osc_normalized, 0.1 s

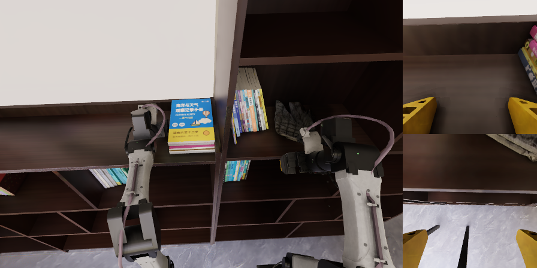R 278 -257 31, 49 1 -87, 3 -100 0, 94. L 521 262 12, 90 1 -44, 0 -100 -2, 74. Camera -69 74 597, 66 -1 -75, -4 -100 -3

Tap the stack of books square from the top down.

[0.000, 0.000, 0.000, 0.000, 0.000, 0.000, -1.00, -0.112, 0.009, 0.060, -0.007, 0.033, 0.003, -0.60]
